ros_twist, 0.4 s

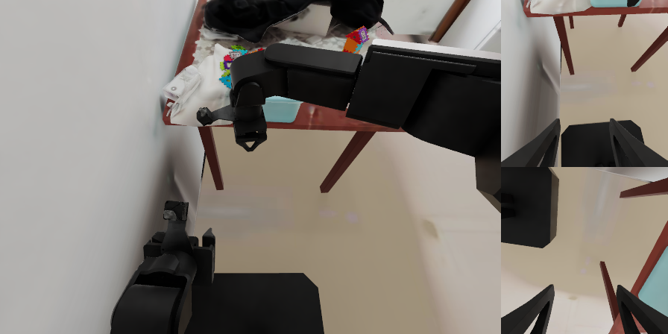R 551 26 169, 0 -1 -100, 99 15 0, 64. L 315 123 184, 70 -6 -71, -8 -100 1, 50. Base. Camera 216 25 609, 50 -1 -87, 0 -100 1

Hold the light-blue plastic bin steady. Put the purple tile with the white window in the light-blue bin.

right_twist: {linear: {x: 0.000, y: 0.000, z: 0.000}, angular: {x: 0.00, y: 0.00, z: 0.00}}
right_gripper: {position: 0.065}
left_twist: {linear: {x: 0.000, y: 0.000, z: 0.000}, angular: {x: 0.00, y: 0.00, z: 0.00}}
left_gripper: {position: 0.050}
cmd_vel: {linear: {x: 0.048, y: -0.005}, angular: {z: 0.000}}
